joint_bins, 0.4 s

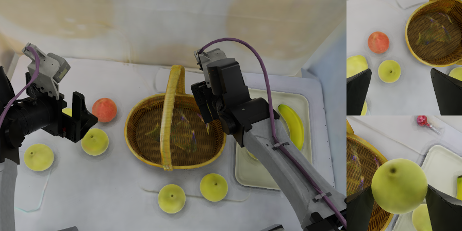R joints 21 83 63 -29 12 -6, 356 -133 144, 66 3 -75, 30 -93 22, 70. L joints 14 66 68 -52 40 24, 285 199 246, 64 -51 -58, -50 -85 19, 87. Camera 3 4 864, 40 -2 -92, -1 -100 2

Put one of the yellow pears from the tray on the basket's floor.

159 116 78 206 163 173 162 128 128 128 128 128 128 255
